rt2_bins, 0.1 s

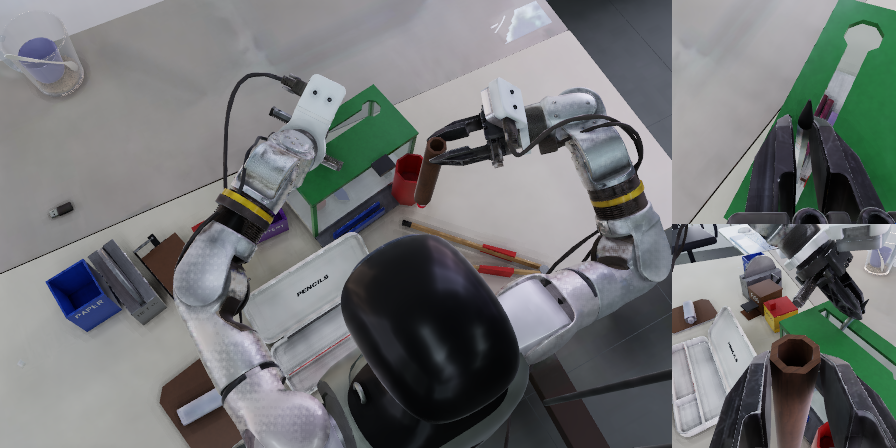R 237 -186 244, 39 85 -35, 91 -41 0, 24. L 382 -93 170, 52 -52 -68, -80 -58 -16, 7. Camera -51 124 968, 34 -19 -92, -49 -87 0

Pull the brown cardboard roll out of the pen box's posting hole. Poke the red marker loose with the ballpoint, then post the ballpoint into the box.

0 128 128 128 128 128 128 255 128 128 126 128 128 128 255
